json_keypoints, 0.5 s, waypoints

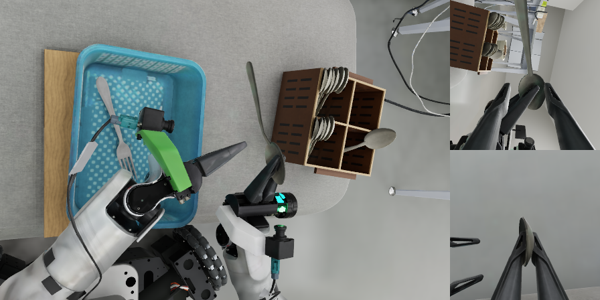R 258 -142 252, 80 -11 59, -6 -99 -11, 6. L 286 -74 236, 40 -92 0, 16 7 99, 35. Camera 312 193 716, -5 -47 -88, -1 -88 48
{"right": {"points": [162.8, -128.8, 180.8, 259.1, -129.2, 253.6, 257.5, -155.4, 250.7]}, "left": {"points": [238.5, 36.5, 235.6, 290.3, -71.9, 262.7, 281.7, -75.5, 208.5]}}

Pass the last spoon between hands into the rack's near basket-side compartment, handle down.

{"right": {"points": [177.4, -253.0, 318.4, 295.7, -233.1, 308.9, 297.6, -252.7, 312.4]}, "left": {"points": [230.9, 53.7, 235.2, 282.9, -54.6, 261.9, 274.3, -58.1, 207.6]}}
